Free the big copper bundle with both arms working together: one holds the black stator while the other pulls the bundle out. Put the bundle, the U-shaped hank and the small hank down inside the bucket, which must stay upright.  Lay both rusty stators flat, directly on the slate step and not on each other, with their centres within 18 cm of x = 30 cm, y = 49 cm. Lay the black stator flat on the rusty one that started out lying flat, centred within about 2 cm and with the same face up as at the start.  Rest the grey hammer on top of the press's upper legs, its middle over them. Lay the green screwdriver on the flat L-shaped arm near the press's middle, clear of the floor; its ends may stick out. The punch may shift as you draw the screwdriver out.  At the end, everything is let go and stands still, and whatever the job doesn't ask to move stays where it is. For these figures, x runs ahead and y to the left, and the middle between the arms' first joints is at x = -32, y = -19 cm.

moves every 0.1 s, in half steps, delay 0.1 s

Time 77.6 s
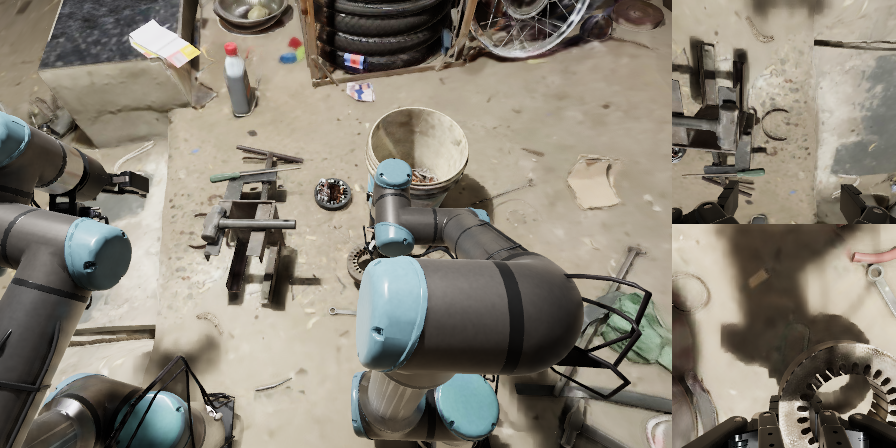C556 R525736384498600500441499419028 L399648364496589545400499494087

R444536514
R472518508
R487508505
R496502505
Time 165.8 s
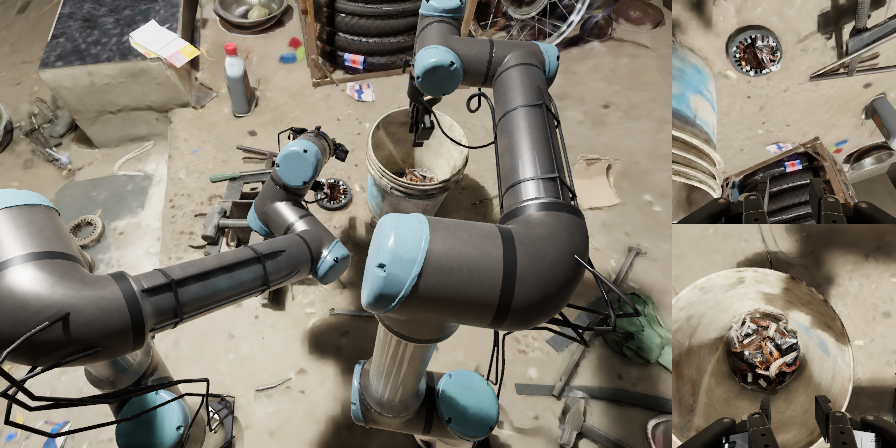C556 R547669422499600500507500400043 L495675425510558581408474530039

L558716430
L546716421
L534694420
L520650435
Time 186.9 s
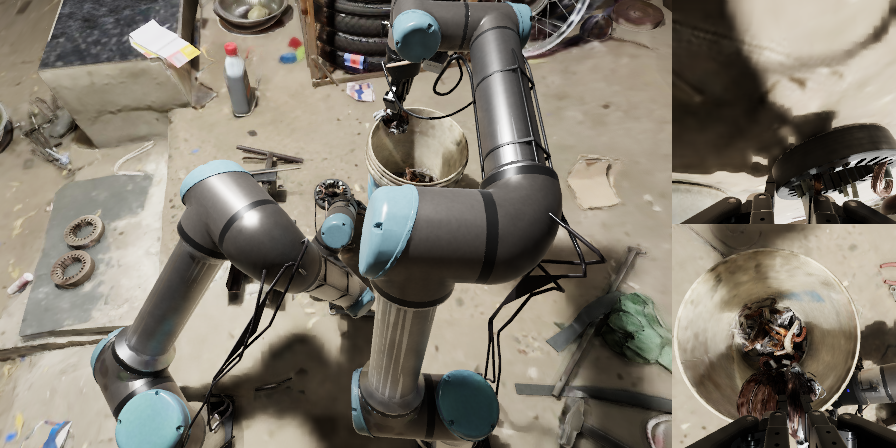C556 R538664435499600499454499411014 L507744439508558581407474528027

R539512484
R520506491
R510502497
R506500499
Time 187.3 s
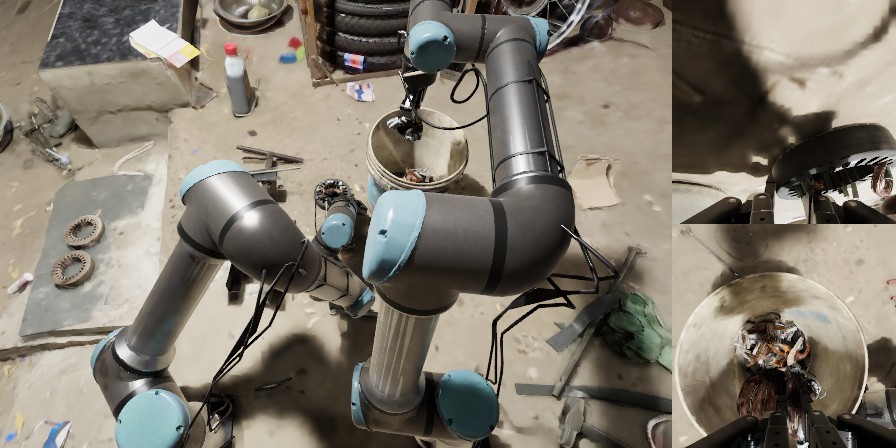C556 R544666432500600499456499410014 L507744439508558581407474528027

hold
R502522504
R502576512
R504652520
R503724519
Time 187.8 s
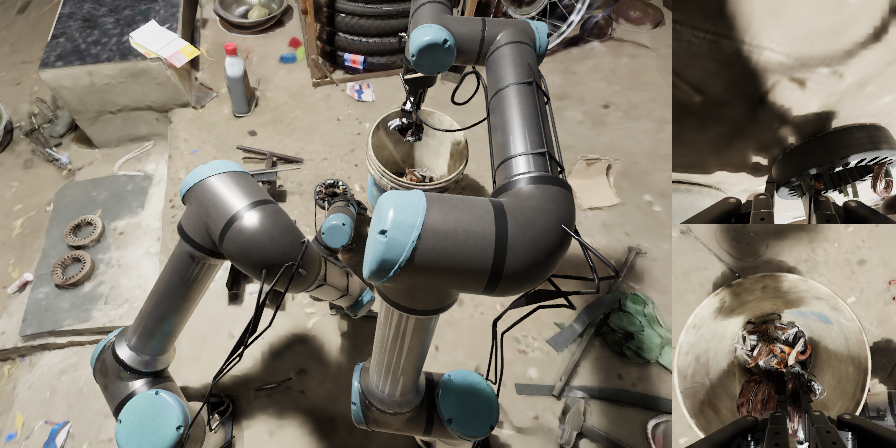C556 R545668433500600500456500410014 L507744439508558581407474528027

R501772506
R501722497
R498710483
R498664479
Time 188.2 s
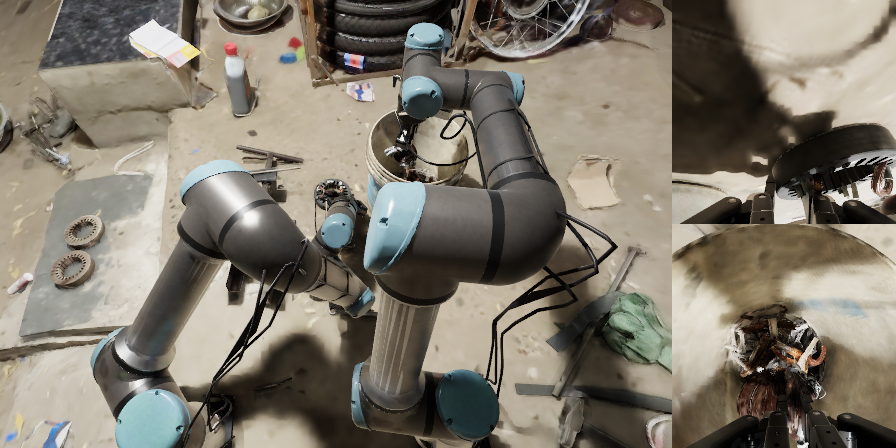C556 R545696435500600500456500410014 L507744439508558581407474528027

R499616482
R500574487
R500542491
R500522496
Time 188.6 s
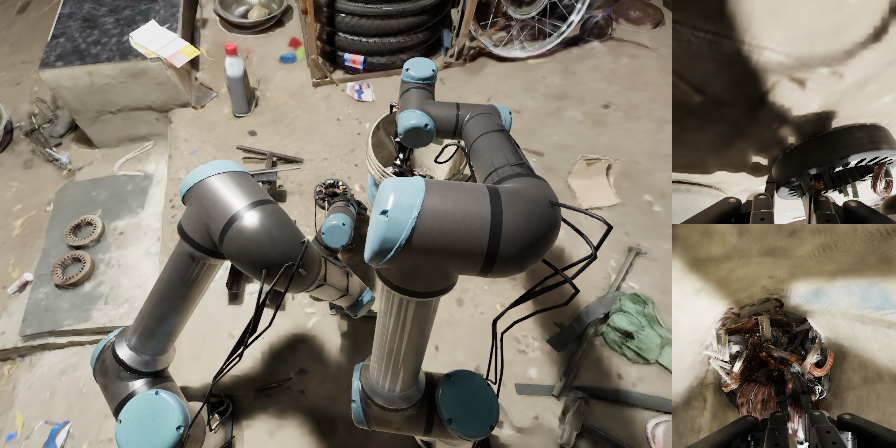C556 R545711433500600500456500410014 L507744439508558581407474528027

R499512498
R499508498
R500506500
R500506500
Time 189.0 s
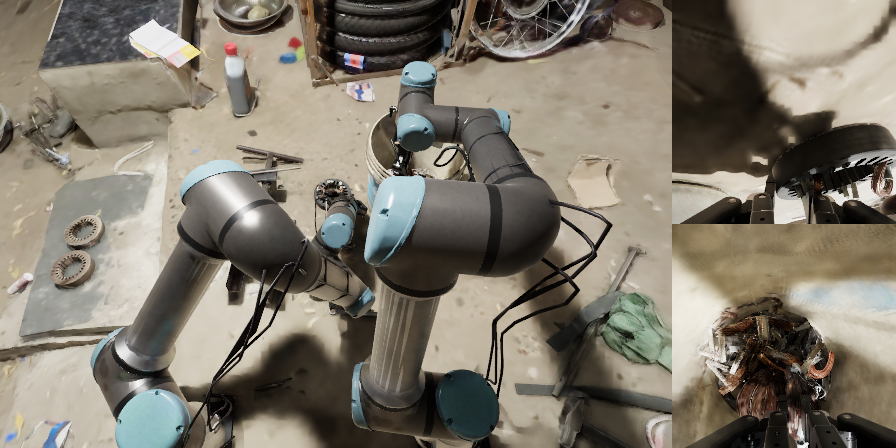C556 R545713432500600500456500410014 L507744439508558581407474528027

R500506500
R500506500
R500504500
R499504498
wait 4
R500502500
R500504500
R500506500
R501508502
R501508502
R501508502
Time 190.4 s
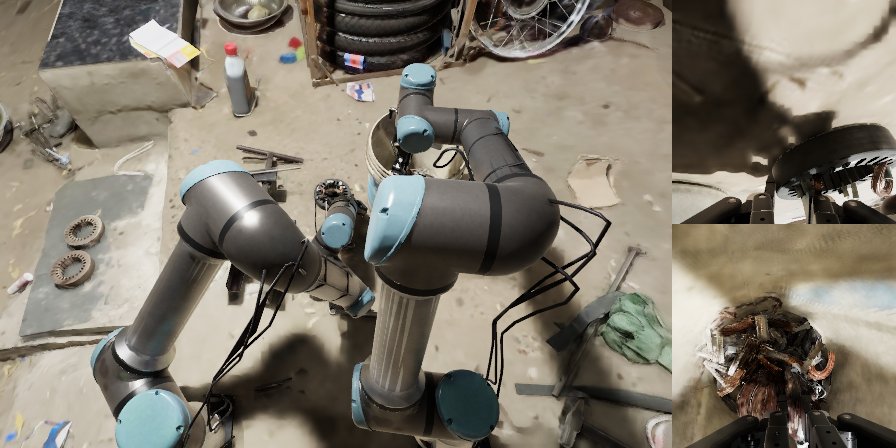C556 R545714432500600499456500410014 L507744439508558581407474528027

R501506502
R500506500
R500506500
R500508500
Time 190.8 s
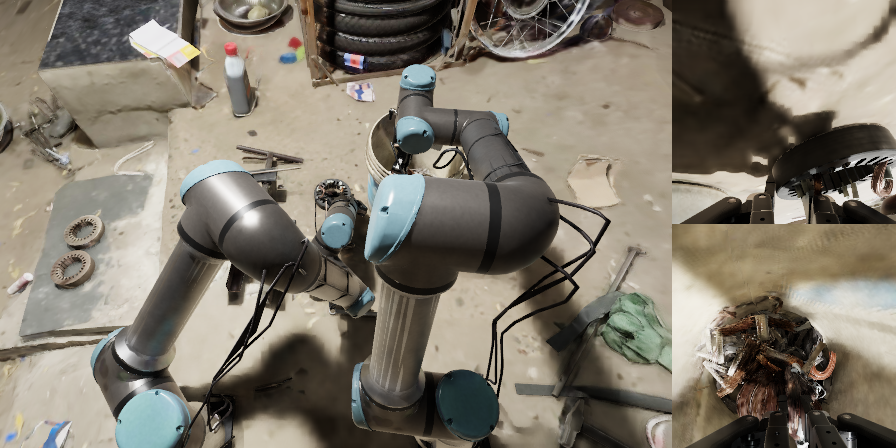C556 R545715432500600499456500410014 L507744439508558581407474528027

R500508500
R500508500
R500508500
R500508500
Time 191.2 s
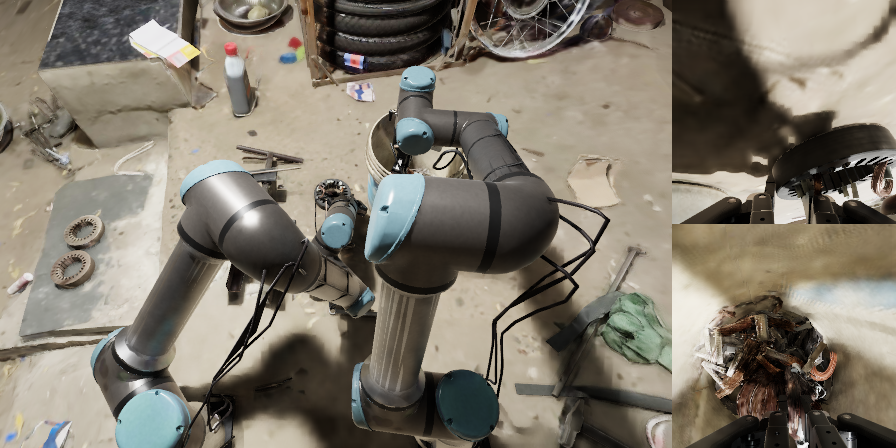C556 R545715432500600499456500410014 L507744439508558581407474528027

R500506500
R500506500
R500508500
R500508500
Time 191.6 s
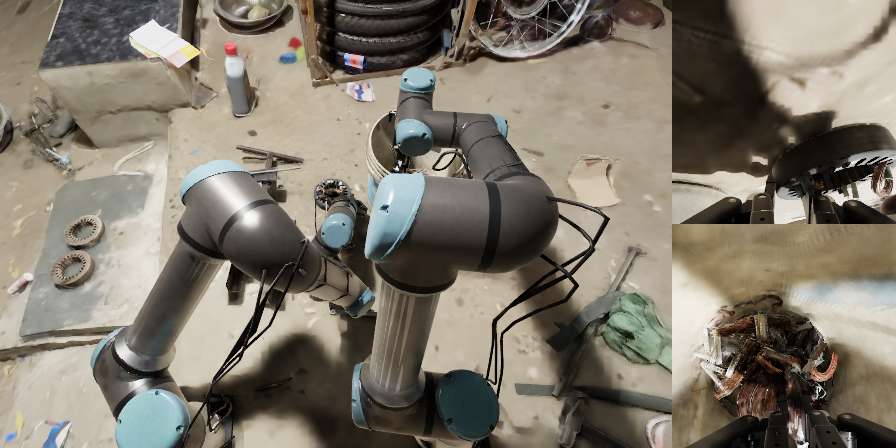C556 R545716432500600499456500410014 L507744439508558581407474528027

R500508500
R500508500
R500508500
R500508500
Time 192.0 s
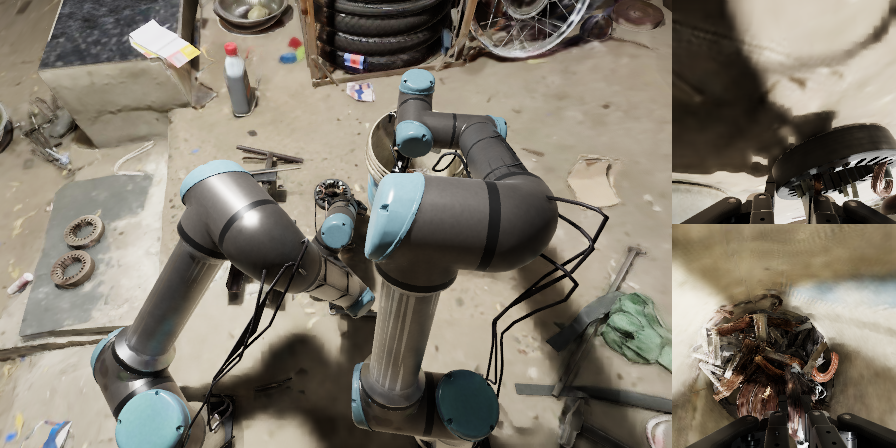C556 R545717432500600499456500410014 L507744439508558581407474528027

R500508500
R500508500
R500508500
R500508500
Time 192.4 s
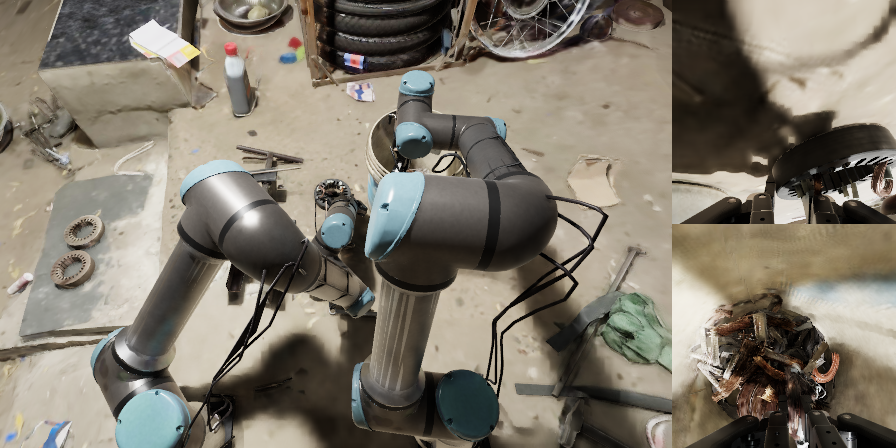C556 R545718432500600499456500410014 L507744439508558581407474528027

R500508500
R500510500
R500510500
R500508500
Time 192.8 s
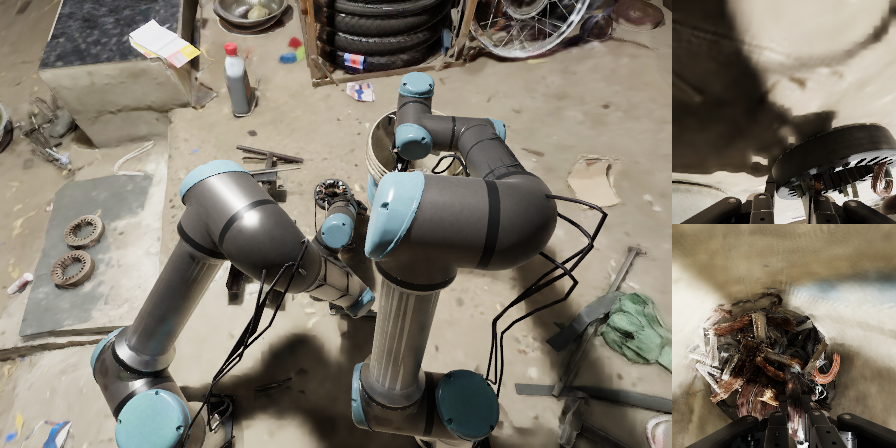C556 R545719432500600499456500410014 L507744439508558581407474528027

R500500500
R500500500
R500498500
hold
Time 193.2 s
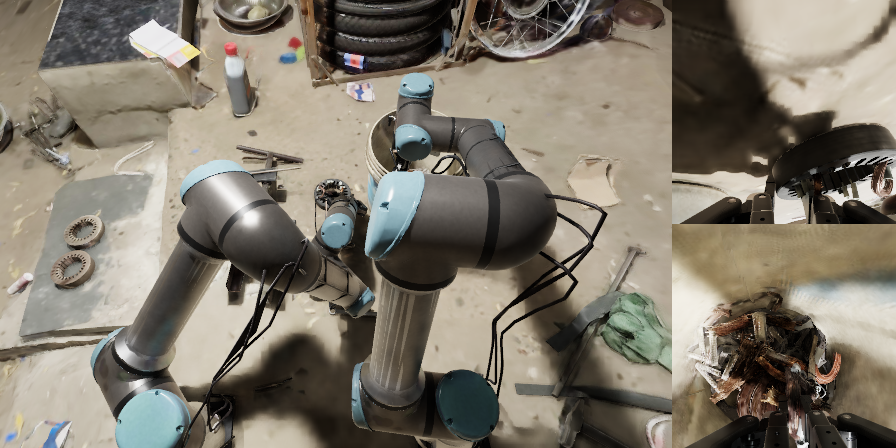C556 R545719432500600500456500410014 L507744439508558581407474528027

hold
R500494500
R500490500
R500490500500500500516
R500490500500500500516
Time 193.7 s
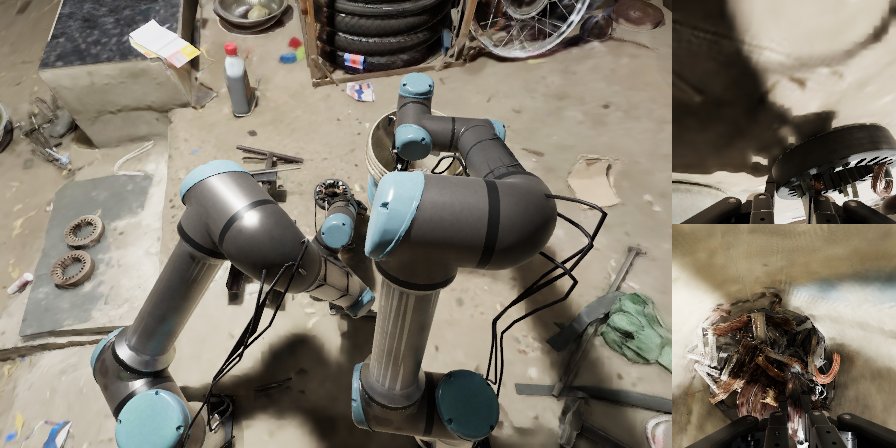C556 R545719432500600499456499410014 L507744439508558581407474528027

R500490500500500500516
R501492502502500499516
R501470502502500499508
R501450502
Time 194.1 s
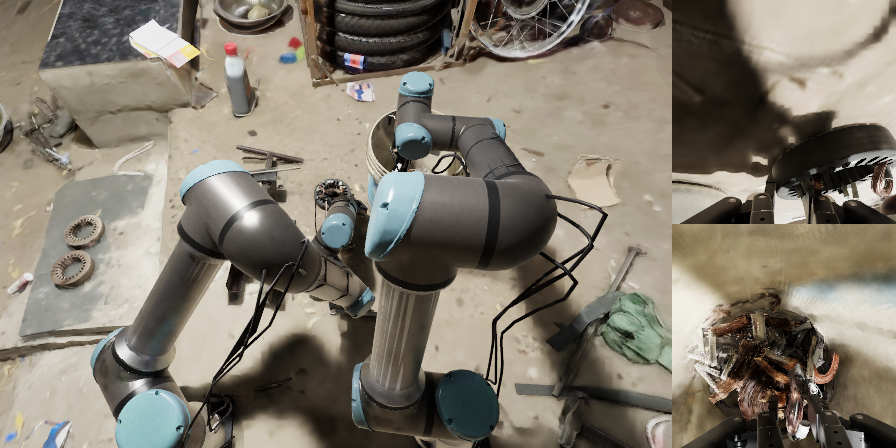C556 R545719432500600499456499410030 L507744439508558581407474528027

R501412502
R500382500
R501358497
R500342496
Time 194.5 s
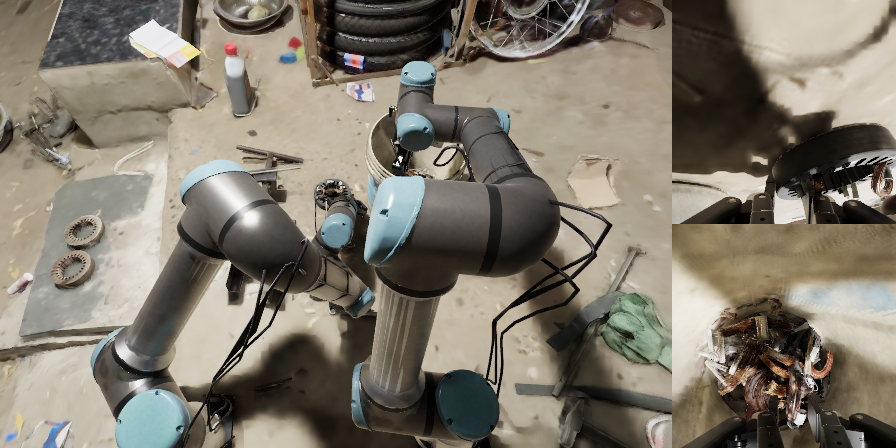C556 R545710432500600499456499410030 L507744439508558581407474528027

R501334486
R503332476
R505336459
R506342447
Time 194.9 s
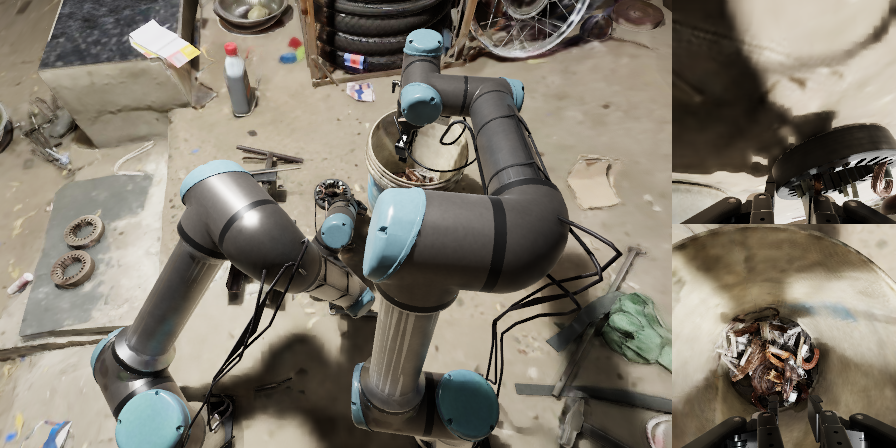C556 R545691431500600499456500410030 L507744439508558581407474528027

R506364444
R506384447
R504418461
R505448475
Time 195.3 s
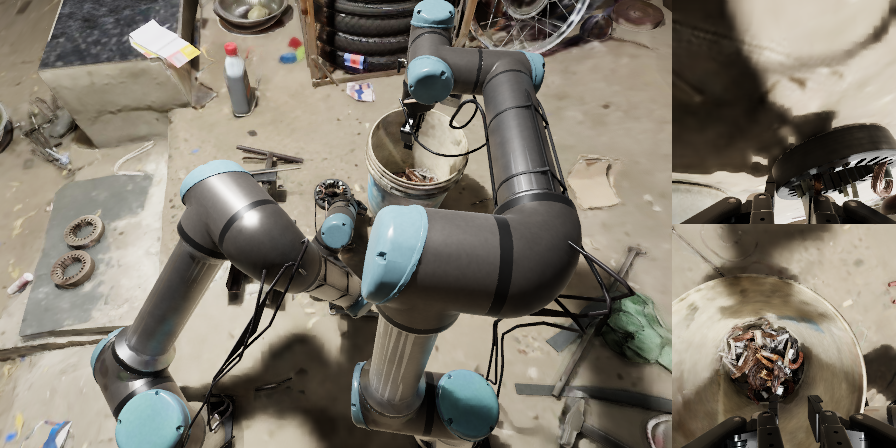C556 R545675425500600499456500410030 L507744439508558581407474528027

R503470485
R502484492
R503490496
R502492499
